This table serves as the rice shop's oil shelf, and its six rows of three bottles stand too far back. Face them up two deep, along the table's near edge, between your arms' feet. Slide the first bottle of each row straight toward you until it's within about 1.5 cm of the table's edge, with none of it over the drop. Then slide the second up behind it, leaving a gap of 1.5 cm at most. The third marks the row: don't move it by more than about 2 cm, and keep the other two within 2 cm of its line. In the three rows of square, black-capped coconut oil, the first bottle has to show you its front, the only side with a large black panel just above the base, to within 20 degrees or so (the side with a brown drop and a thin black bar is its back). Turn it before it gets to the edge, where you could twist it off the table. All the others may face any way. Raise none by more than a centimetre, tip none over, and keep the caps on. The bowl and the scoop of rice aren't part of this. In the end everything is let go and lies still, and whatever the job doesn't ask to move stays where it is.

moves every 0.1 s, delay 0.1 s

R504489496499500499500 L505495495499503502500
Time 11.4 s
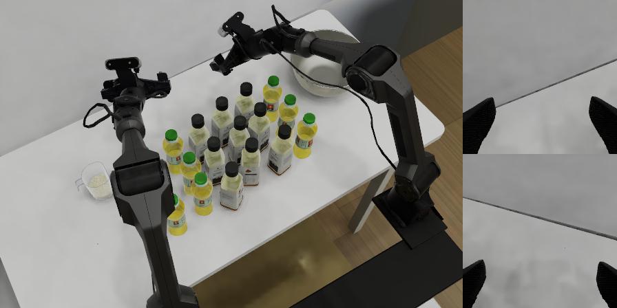C559 R496755478444571542564505577100 L444746453497552585599491509101

R508478491498500498500 L510489490498506503500
R519465480496499496500 L521483477495514507500
R527453473495499494500 L532477467493521511500
R537459462494499491478 L544479455490529516478
R544471455492500489478 L550485446487533519478
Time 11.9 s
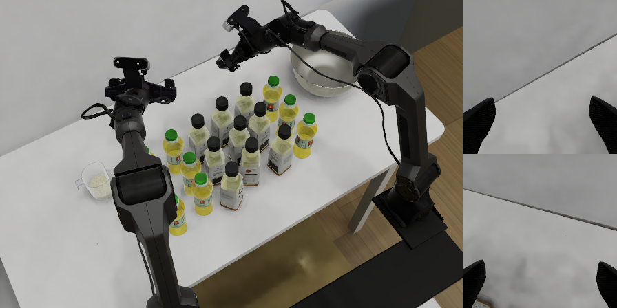C559 R502745472447576538564506577095 L451742445506558581600501492095

R549487450491500487490 L555492440486537521490
R550496447490500486500 L558498437485540522500
R551500446490499486500 L558501436486543524500
R552501446491499486500 L557502435486544525500
R551501447492499487500 L556502436486546525500
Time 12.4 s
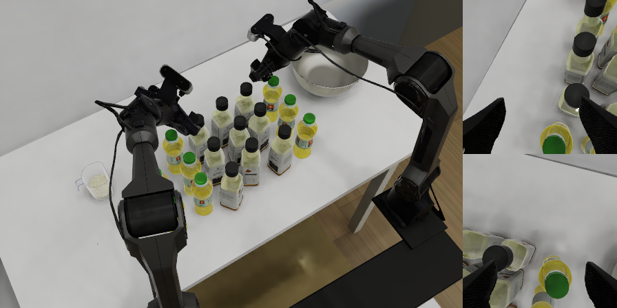C559 R524740449463589526565505576079 L476739418527579555572522434079

R550502448493499487500 L554503436487546525500
R546502453494498488500 L548503441488545524500
R543502457494498489500 L543502446489542522500
R535501466496498491500 L533501456491535518500
R529500472497498492500 L526499466494528515500
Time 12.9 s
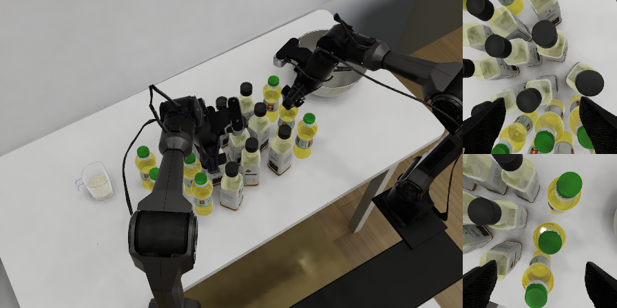C559 R540740432476596517564502577079 L495740396525593525516522404079

R519500482498499495500 L516497479497519510500
R513500488499500496500 L509496487499512506500
R508499494 L504496494500506503500
R505499497 L502496497
R504499498 L501496499
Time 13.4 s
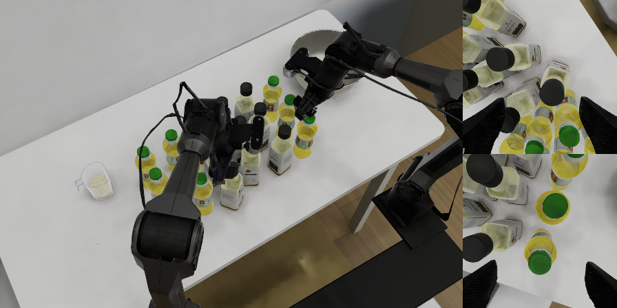C559 R546740426481597514563501577079 L501741389519597516492518402079

R503499498 L501496500
R503499499 L501496500
R503499499 L501496500
R503499499 L500496499
R502499499 L500497499
hold
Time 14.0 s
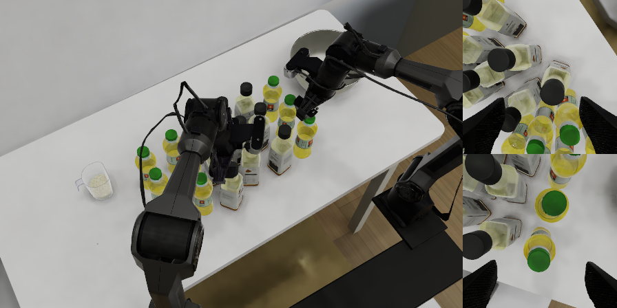C559 R547740425482597515563500578079 L501740389519597517492519402079

hold
hold
hold
R501506498500499501479 L501508498497501501479
R501512496500499501479 L502516496494501502479
R500520497501499501490 L502527495491502504490
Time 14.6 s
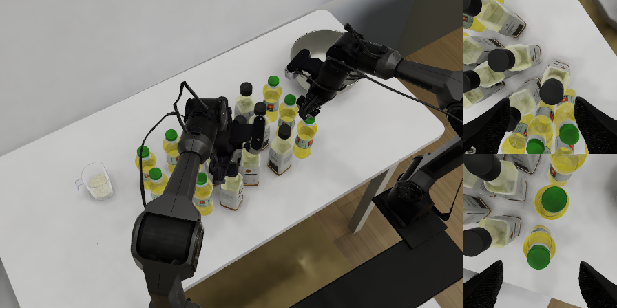C559 R548742424483598514563500578059 L501740388518597516491518402059

R497524499 L501537496488502505500
R496524501 L500540496487502506500
R496522503 L499539496487502506500
R495517504 L498529496490501504500
R495513503 L499520497493500503500
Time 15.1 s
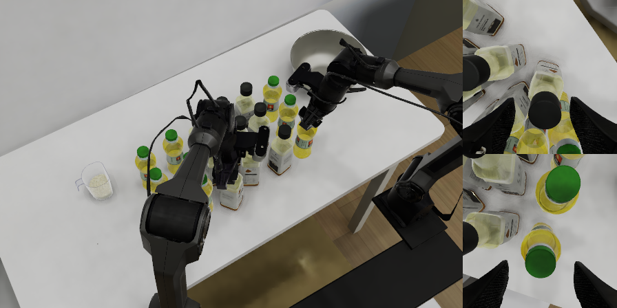C559 R549750423482597514562500578058 L501753387512599501486503401059

R496508503 L499512499496500501500
R496505503 L499508499
R497504503 L499505499
R497503503 L500504499
R497504503500499500483 L499504498498499500483
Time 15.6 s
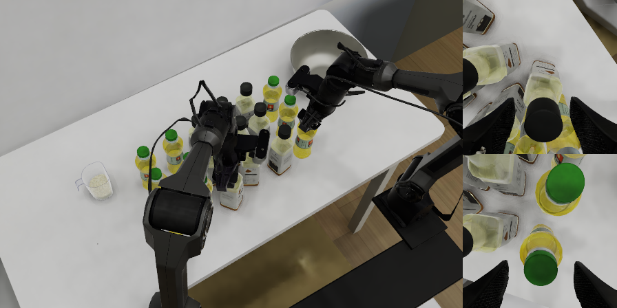C559 R548751423482597515562500578058 L501755387511599499485501401059

R497503503500499500483 L499504497499499500483
R497502502500500500460 L499504497499499500460
R498501501500500500460 L499504498499499500460
R498500501500500501473 L499503499499499500472
R499500501500500501473 L499503498499500500472
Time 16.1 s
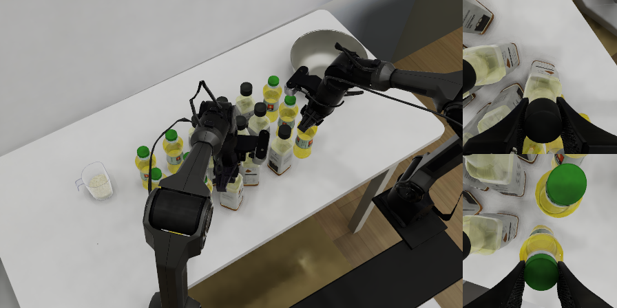C559 R548752423482597515562500578028 L501755387511599499485500401029

R499500501500500500473 L499503498499500500472
R499498500 L501501496499499500490
R499496499 L502499493
R501496496500499500490 L504500491499490500490
R503497493500498500490 L507500489498481500490
R506497488500496500490 L509500488498465500490
R509497484500495500490 L509500487498454500490
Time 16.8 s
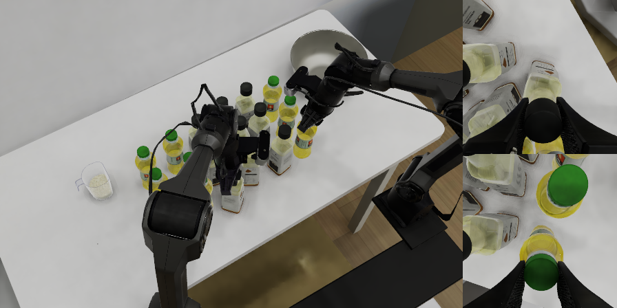C559 R548752423482597514561500579028 L503755384511599499504499400029

R511497480500494500490 L509500487499443500490
R512497478500494500490 L508500488500437500490
R514497475499493500490 L507500488500432500490
R515497474499493500490 L506500488500430500490
R515497473499493500490 L505500488500429500490
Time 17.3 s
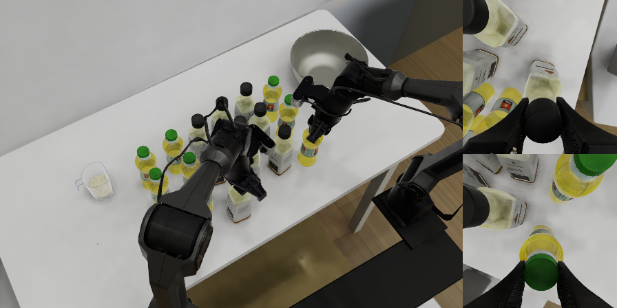C559 R552752415480597513554499584028 L506755378506600506579499439029

R515496473499493500490 L505500489501429501490
R515496473499493500490 L504500490501430501490
R514496473499493500490 L503499491501430501490
R513496475500493501490 L502499492500435501490
R513496476500494501490 L501499493500440501490
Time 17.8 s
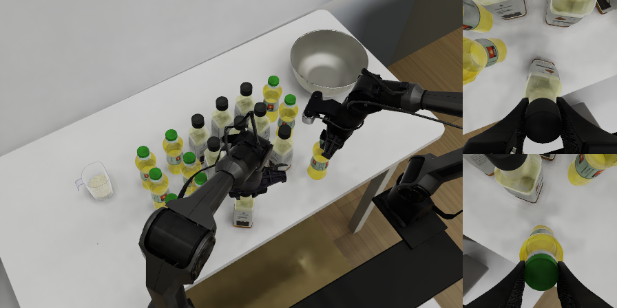C559 R557752406480597511545499589028 L509755374497600508597501523029

R512497479500495501490 L502499493500453501490
R511497481499496501490 L503499492501464501490
R510497484499496500490 L505499489501479501490
R509496486499497500490 L507499487500489501490
R508497489 L507499486500496501490
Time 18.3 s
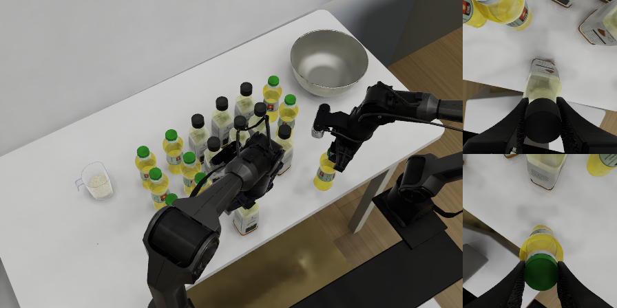C559 R560752398478597509537500593028 L511755370491599506570502571029

R507497491500499501490 L507499484
R506497494 L505499487
R505498496 L503499490
R504500497 L501502494
R503503498 L500504496
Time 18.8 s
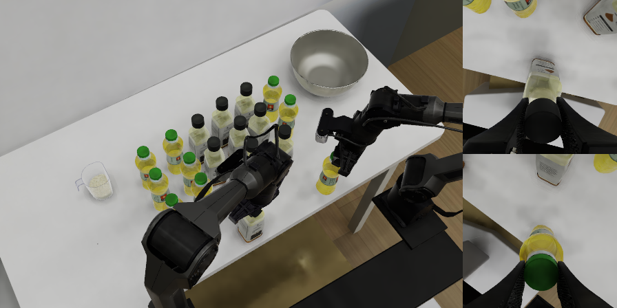C559 R562752396478597508536500593028 L513755366491599506569502572029

R502502499 L499504498
L499503498
R502500499 L500503498
R502500499 L500503498
R502500499 L500503498
L499503498
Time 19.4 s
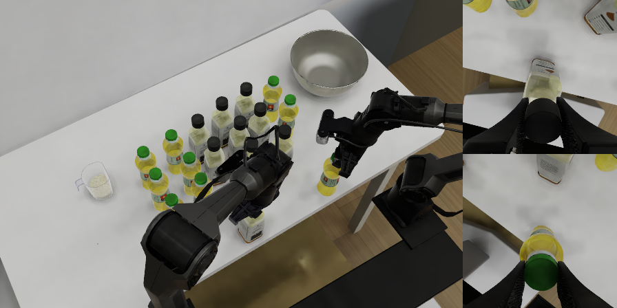C559 R562752396478597509536500593028 L513755366491599506569502572029

L499503498
L499503499
L500503499
L500503499
R501500500500500499531 L500502499499500501530
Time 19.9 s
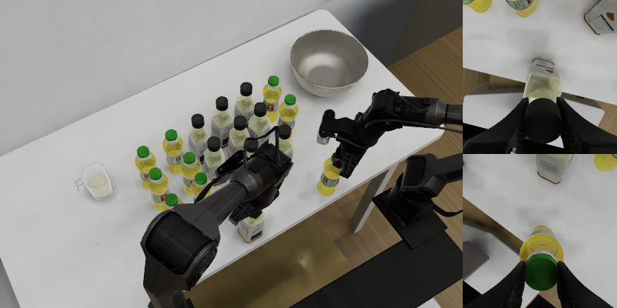C559 R562752396477597509536500593028 L513755366491599507569501572029

R501499500500500499531 L500502499499500501530
R500491501500500501524 L496489506502504498524
R500482501501500504505 L493473516506508495505
R491470515501505504500 L484459532510519494500
R483461528501511503500 L477450545512527493500
